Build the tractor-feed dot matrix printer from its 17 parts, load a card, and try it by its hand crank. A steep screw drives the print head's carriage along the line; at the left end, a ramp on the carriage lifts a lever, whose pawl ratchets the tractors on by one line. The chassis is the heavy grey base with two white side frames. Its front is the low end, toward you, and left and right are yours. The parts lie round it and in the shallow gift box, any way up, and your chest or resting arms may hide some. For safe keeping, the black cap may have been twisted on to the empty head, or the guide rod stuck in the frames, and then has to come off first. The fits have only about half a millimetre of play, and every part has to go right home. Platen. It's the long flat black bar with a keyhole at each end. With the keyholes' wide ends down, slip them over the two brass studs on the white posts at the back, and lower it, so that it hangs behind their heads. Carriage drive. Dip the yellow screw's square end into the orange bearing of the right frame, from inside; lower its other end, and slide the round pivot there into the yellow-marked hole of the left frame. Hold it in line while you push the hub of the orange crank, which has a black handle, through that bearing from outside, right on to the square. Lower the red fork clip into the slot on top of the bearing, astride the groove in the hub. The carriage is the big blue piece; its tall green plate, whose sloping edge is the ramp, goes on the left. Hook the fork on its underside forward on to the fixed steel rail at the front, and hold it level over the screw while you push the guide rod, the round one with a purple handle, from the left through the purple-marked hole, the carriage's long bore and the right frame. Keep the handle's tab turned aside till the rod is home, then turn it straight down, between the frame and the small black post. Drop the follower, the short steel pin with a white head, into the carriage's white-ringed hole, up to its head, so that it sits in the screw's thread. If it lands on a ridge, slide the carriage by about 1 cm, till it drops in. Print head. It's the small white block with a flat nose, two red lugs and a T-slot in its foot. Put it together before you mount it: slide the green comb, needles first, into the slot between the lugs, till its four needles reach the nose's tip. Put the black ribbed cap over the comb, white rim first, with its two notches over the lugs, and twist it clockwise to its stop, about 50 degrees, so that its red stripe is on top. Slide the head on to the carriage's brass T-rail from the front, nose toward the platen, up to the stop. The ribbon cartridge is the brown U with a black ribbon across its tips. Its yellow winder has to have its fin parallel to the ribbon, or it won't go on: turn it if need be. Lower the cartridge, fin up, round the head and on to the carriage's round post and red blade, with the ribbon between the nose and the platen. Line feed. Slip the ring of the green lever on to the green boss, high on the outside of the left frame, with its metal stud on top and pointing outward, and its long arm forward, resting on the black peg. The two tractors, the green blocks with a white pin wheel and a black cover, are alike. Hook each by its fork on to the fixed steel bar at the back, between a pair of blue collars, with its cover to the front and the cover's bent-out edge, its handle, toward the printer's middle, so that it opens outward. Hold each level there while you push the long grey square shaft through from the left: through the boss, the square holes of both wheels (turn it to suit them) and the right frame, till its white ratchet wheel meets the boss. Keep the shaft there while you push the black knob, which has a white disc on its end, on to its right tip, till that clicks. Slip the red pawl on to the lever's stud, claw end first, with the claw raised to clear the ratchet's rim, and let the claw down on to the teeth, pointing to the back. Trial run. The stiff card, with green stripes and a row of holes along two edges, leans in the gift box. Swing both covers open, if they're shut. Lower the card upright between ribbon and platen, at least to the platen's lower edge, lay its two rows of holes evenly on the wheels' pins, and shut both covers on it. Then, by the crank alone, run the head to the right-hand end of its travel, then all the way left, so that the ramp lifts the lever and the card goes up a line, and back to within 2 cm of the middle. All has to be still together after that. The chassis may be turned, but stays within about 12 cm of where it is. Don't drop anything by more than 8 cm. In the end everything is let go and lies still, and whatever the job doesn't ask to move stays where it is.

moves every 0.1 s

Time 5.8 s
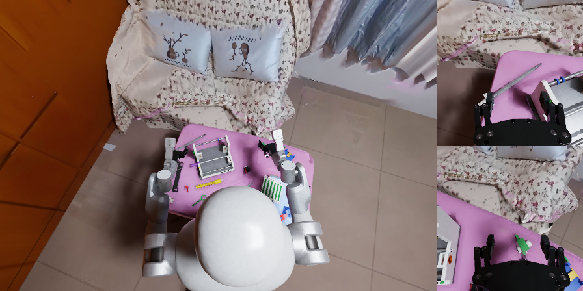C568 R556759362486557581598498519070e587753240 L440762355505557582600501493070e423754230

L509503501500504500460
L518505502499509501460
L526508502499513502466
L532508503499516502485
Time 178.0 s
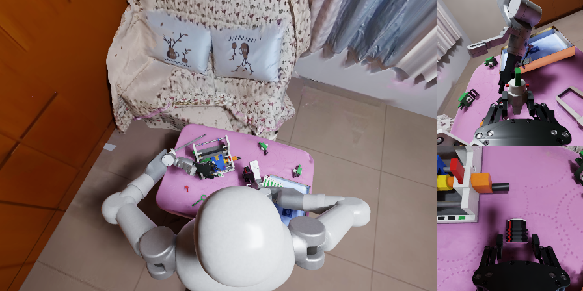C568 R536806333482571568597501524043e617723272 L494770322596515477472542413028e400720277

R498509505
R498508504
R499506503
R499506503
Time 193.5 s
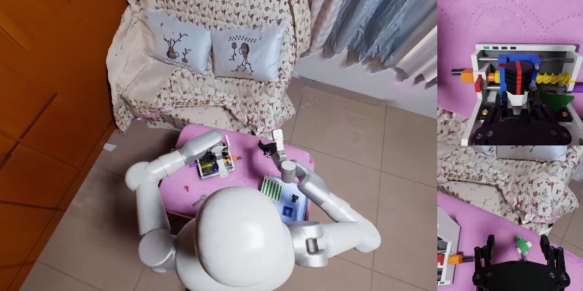C568 R556759362485557581598498519069e624721255 L492786344504600499404503473028e425705302

L498508499500501505490e510487507
L499507499e507484507
L496505503
L498506503
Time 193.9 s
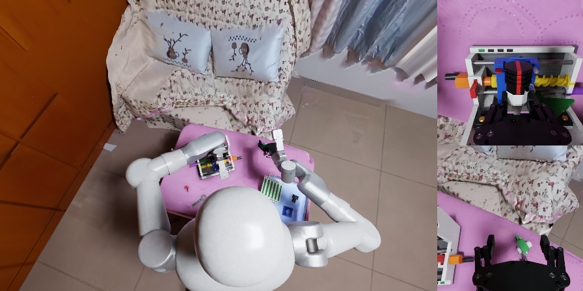C568 R556759362485557581598498519069e624721255 L492789344501600499404501474028e427701303

L500507501e507489504
L500506499e507485505
L496501504
L498499503
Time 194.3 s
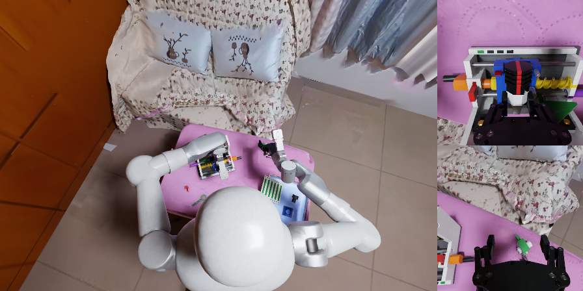C568 R556759362485557581598498519069e624721255 L492791344501600499404501474028e428698304

hold
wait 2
L499500500498500500490
L499500500496499499490
L499503501497499499490e506490503
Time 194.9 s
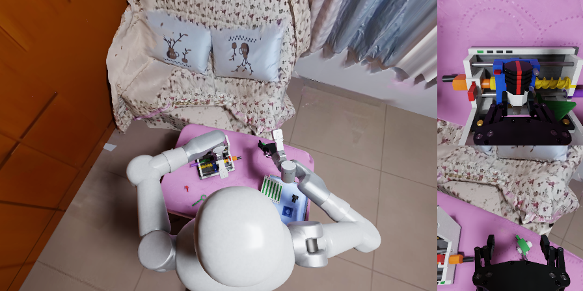C568 R556759362485557581598498519069e625721255 L492791343502600495404501473028e429698305

L500507501e508488504
L497503503
L498500505
L498500506
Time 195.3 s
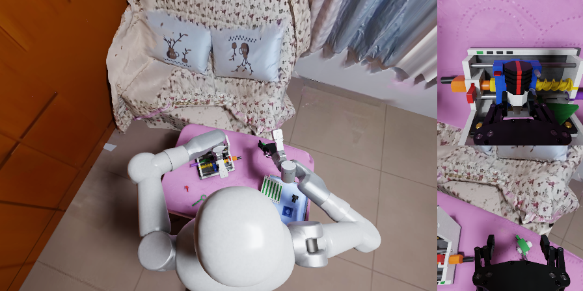C568 R556759362485557581598498519069e625721255 L491792344502600495404500473028e431695306

L498500506e507489503
L499501506e508488503
L497500508
L497500505
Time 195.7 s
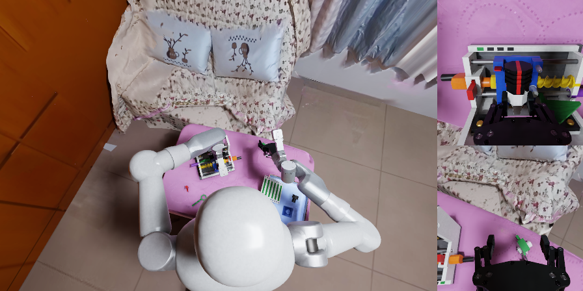C568 R556759362485557581598498519069e625721255 L491792346502600495404501473028e433692306

L498501504
hold
hold
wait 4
L499500500500500500514
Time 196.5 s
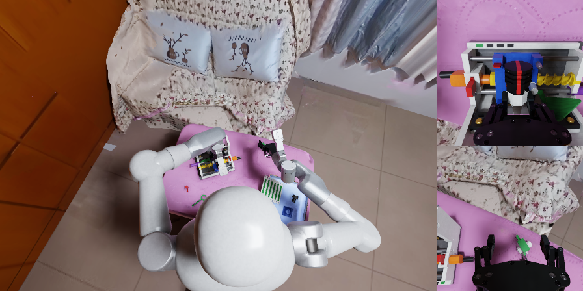C568 R556759362485557581598498519069e625721255 L491792347502600495404500473028e433692306

hold
L500500500502500501500
L499500500503500501492
L499499500508500502490e499486501
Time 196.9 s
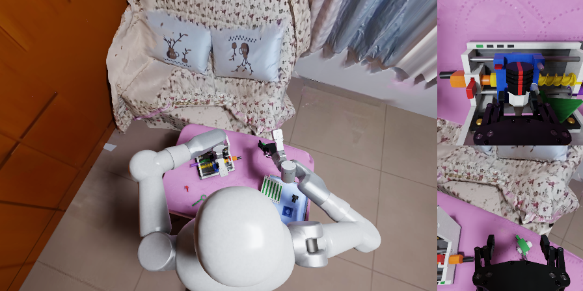C568 R556759362485557581598498519069e625721255 L491793347501600499404501473034e433691306

L498499501512500504493e498483500
L498497500515501506500
L500498500516501505500
L500498499516501505500
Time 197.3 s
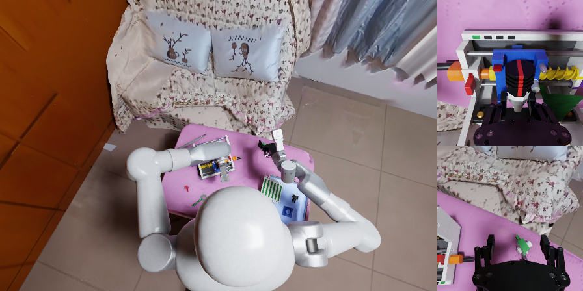C568 R556759362485557581598498519069e625721255 L491792348494597522404500473031e433687307

L500499499516501505500
L501499498515501505500
L501499497515501505500
L500499498516501505500
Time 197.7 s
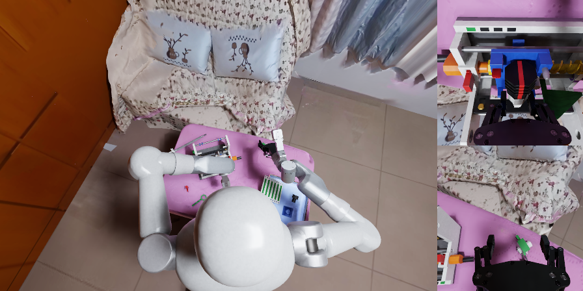C568 R556759362485557581598498519069e625721255 L491792349488589545404501473031e436686307

L501500497515501505500
L500501497511501504500
L501502496508501503500e509510501
L500502497505500502500e503509500
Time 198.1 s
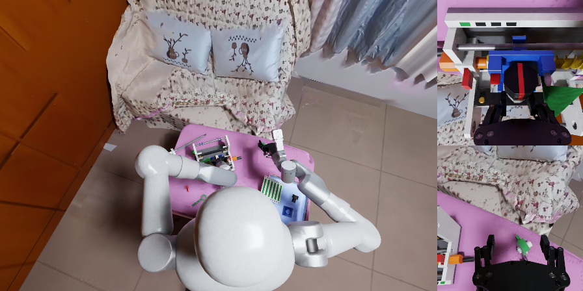C568 R556759362485557581598498519069e625721255 L490791349484579559403500474031e441687308

L501503495
L501501498499500500469
L500500499499500500469
L500500499500500500473
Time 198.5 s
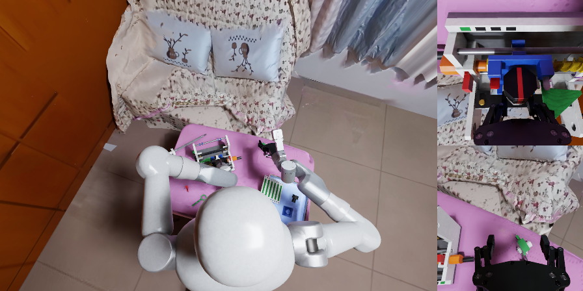C568 R556759362485557581598498519069e625721255 L491792348484579559404500474028e441688308

L500500499500500500473
L500500499500500500473
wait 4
L499500502
L499500504
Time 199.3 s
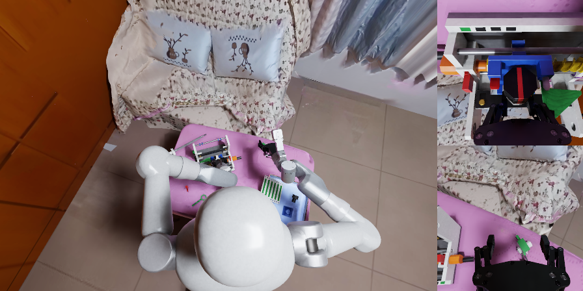C568 R556759362485557581598498519069e625721255 L491792348484579559403500474028e441688308

L498500506
L500500500
L500500500
hold
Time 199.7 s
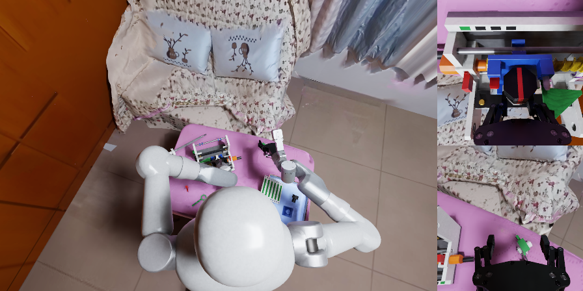C568 R556759362485557581598498519069e625721255 L491792349484579559404500474028e441688308

hold
hold
L499500501498501500490
L499500502497501500490
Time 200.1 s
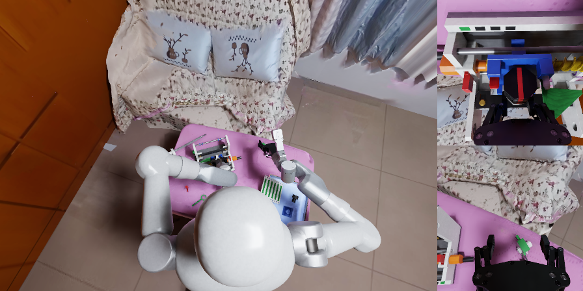C568 R556759362485557581598498519069e625721255 L491792349484580558403499475028e441688308

L498500505
L497500507
L500500500
L500500500
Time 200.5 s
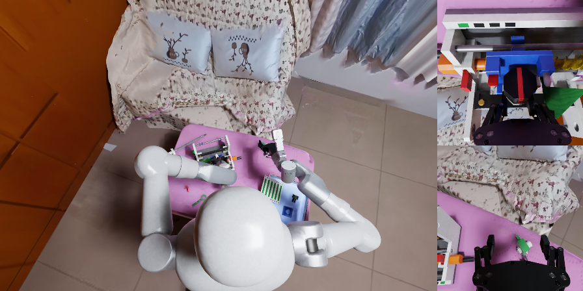C568 R556759362485557581598498519069e625721255 L490792350484581557403499475028e440688308

hold
hold
hold
hold
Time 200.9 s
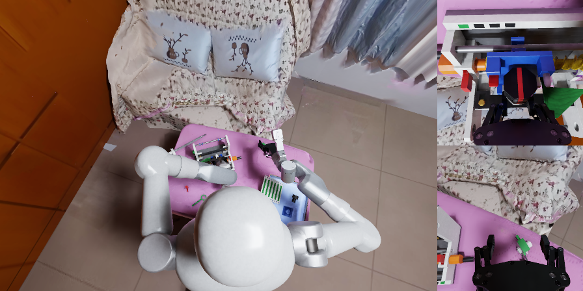C568 R556759362485557581598498519069e625721255 L490792350484581557403499475028e440688308

L500500501
L499500502
L499500505
L498500507
L498500506e493505499
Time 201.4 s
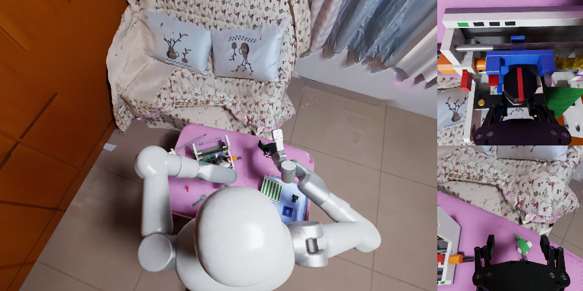C568 R556759362485557581598498519069e625721255 L490792351484581556403499475028e440688308

L500500500
L500500500500500500490
hold
hold
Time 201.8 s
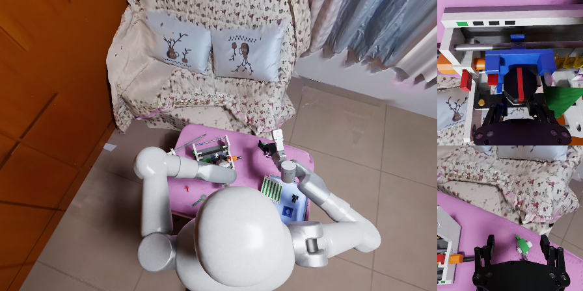C568 R556759362485557581598498519069e625721255 L490792351484581556403499475027e439689308

hold
hold
L500500501
L499500502500499499490
L499500503
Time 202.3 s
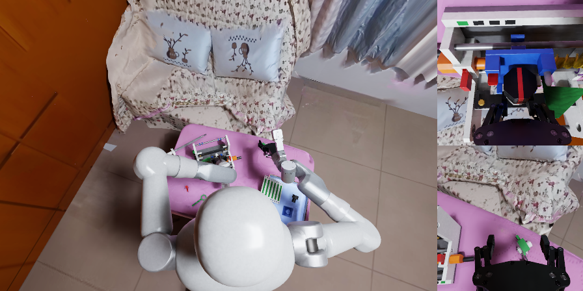C568 R556759362485557581598498519069e625721255 L490792351485581556403499475027e439689307

L498500505
L498500506
L497500507
L500500500500500500490
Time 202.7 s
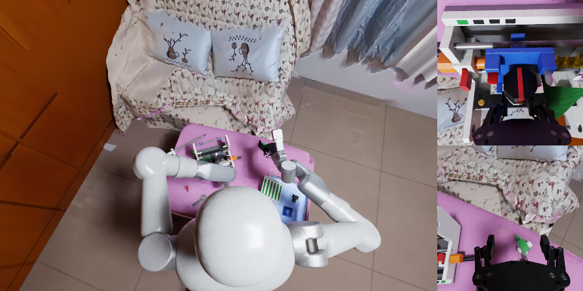C568 R556759362485557581598498519069e625721255 L490792352485582555403499475027e438689307

L500500500
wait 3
L500499501
L499498501
L499499504
L498499507
L497499508
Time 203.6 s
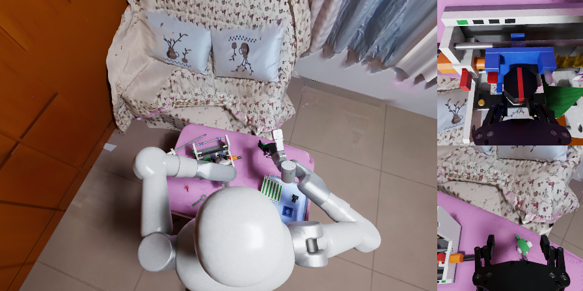C568 R556759362485557581598498519069e625721255 L490792352485582555403499475027e438689307

L500500500500500500490
L500500500
hold
hold
L500499500502499500490
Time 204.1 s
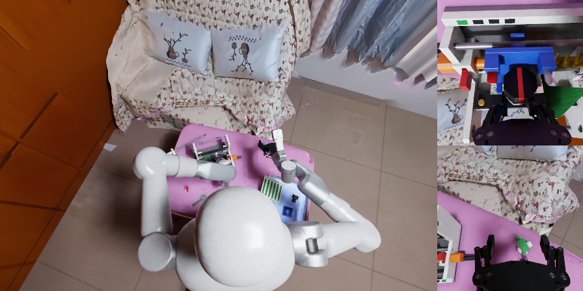C568 R556759362485557581598498519069e625721255 L490792352485582555403499475027e438689307

L500499500503499500490
L499499503
L498499506
L498499507
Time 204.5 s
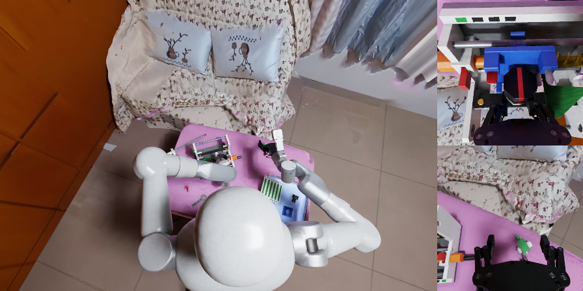C568 R556759362485557581598498519069e625721255 L490792353484581556403499475027e439690307

L499499504
L499499502
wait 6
L500499501501500500514
L500499501501500500505
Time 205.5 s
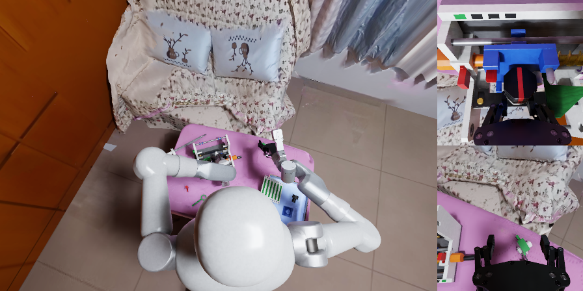C568 R556759362485557581598498519069e625721255 L490792354485581557403500474031e438690307

hold
hold
hold
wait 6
L501495496
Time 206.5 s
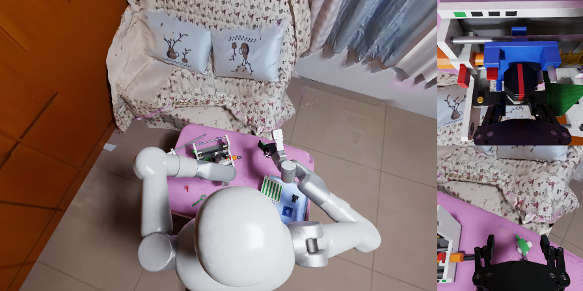C568 R556759362485557581598498519069e625721255 L490791354484581557403499474032e438689307

L502490493
L505481486499501499500
L507474481498502499500
L507477476495506500483
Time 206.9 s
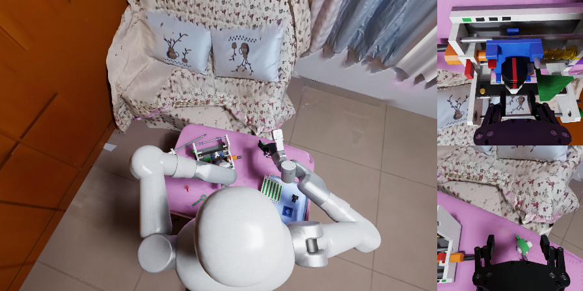C568 R556759362485557581598498519069e625721255 L491785348485582555403499475032e437685307

L506483474491509501483
L505492472489511502488e495478497
L506497472488512502500e499481498
L506503472488513503500
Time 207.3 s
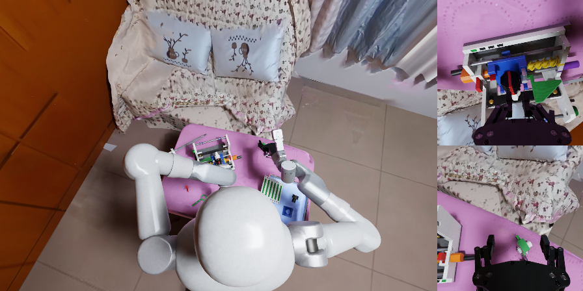C568 R556759362485557581598498519069e625721255 L492782336489590543401492491015e435677306

L506506473488512502500
L506508472488512502500
L506509472488512502500
L506509471487513502500
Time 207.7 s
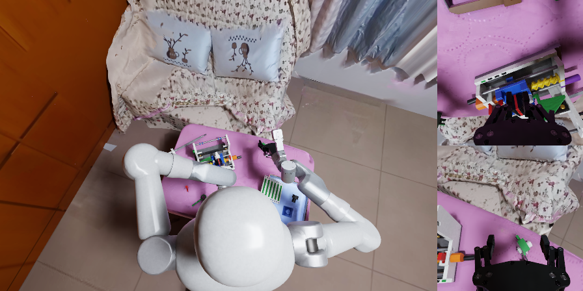C568 R556759362485557581598498519069e625721255 L494786322492596526402488514015e435677306

L506510470487513502500e506500501
L504509471487513502500e506502501
L502509471487513502500
L502508471488512502500
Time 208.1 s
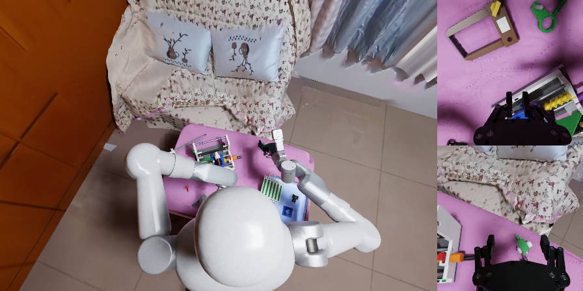C568 R556759362485557581598498519069e625721255 L494789312491599511406488532015e436677307

L501508469487513502500
L500507468487513501500
L499507471488511501500e499513501
L500505480492507501500e498513501
